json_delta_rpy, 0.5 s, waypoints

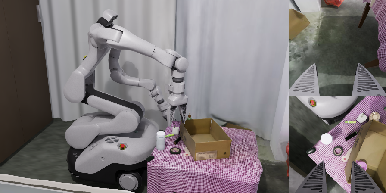R 506 -373 188, 1 1 -100, 74 67 1, 80. L 433 230 -143, 50 1 -86, -2 -100 -2, 119. Base. Camera 680 -1846 878, -22 91 -34, 97 23 0

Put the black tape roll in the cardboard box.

{"right": {"position": {"x": 0.1, "y": 6.8, "z": -138.2}, "rotation": {"roll": -0.6, "pitch": 0.8, "yaw": 0.4}, "grip": 0.68}, "left": {"position": {"x": -0.1, "y": 0.0, "z": -0.1}}, "base": {"forward": -0.1, "left": 0.0, "turn_left": 0.0}}
